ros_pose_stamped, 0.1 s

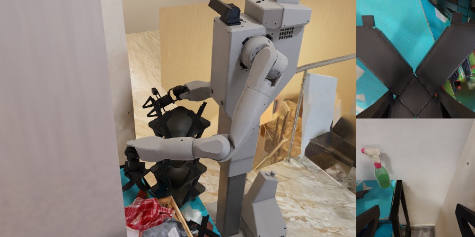R 443 -242 270, 93 1 -36, 0 -100 -2, 89. L 593 53 72, -5 -10 -99, -92 40 1, 51. Camera 879 1502 1443, -28 -78 -56, -94 34 0
right_pose: {position: {x: 0.4429, y: -0.2415, z: 0.2704}, orientation: {x: -0.825, y: 0.007, z: -0.565, w: 0.009}}
right_gripper: {position: 0.0891}
left_pose: {position: {x: 0.5929, y: 0.0529, z: 0.0718}, orientation: {x: 0.546, y: -0.836, z: 0.027, w: 0.048}}
left_gripper: {position: 0.0506}

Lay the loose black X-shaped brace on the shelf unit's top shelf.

left_pose: {position: {x: 0.5947, y: 0.0519, z: 0.0756}, orientation: {x: 0.546, y: -0.836, z: 0.025, w: 0.049}}
left_gripper: {position: 0.0108}
